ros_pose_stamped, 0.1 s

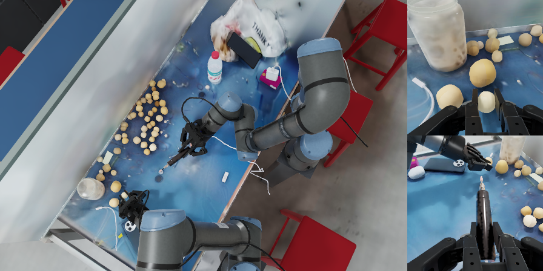R 426 -2 143, 28 72 -64, 93 -36 0, 24. L 564 264 40, 80 -17 -58, -20 -98 0, 23. Camera 199 181 1413, 15 -22 -96, -86 -51 -2
right_pose: {position: {x: 0.4262, y: -0.0022, z: 0.1434}, orientation: {x: -0.747, y: -0.513, z: -0.349, w: 0.240}}
right_gripper: {position: 0.0238}
left_pose: {position: {x: 0.5635, y: 0.2640, z: 0.0401}, orientation: {x: 0.883, y: -0.090, z: 0.458, w: 0.048}}
left_gripper: {position: 0.0229}

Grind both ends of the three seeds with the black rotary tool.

right_pose: {position: {x: 0.4264, y: -0.0023, z: 0.1433}, orientation: {x: -0.747, y: -0.512, z: -0.349, w: 0.240}}
right_gripper: {position: 0.0002}
left_pose: {position: {x: 0.5645, y: 0.2641, z: 0.0351}, orientation: {x: 0.883, y: -0.089, z: 0.458, w: 0.048}}
left_gripper: {position: 0.0000}
